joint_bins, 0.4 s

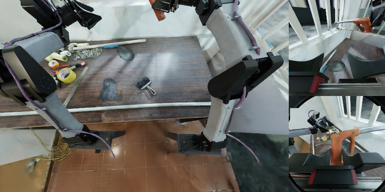R joints 12 135 140 -10 -57 13, 555 -29 357, 35 93 -4, 89 -35 -28, 37. L joints 12 125 102 37 63 -15, 588 268 308, 62 -78 11, -78 -62 3, 87. Camera 65 1 571, 34 2 -94, 4 -100 -1

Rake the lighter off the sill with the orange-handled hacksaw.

126 74 77 117 124 155 0 128 128 128 128 128 128 255
